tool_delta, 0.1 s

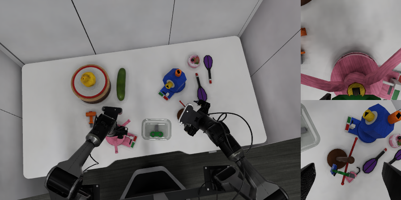R 169 1031 231, -26 83 50, 44 -35 82, 89. L -169 1154 170, -1 100 0, 98 1 -18, 63. Camera 1257, 0 96 27, 100 0 0

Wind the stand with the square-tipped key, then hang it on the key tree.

R500500500500500500501 L499501500501501556487
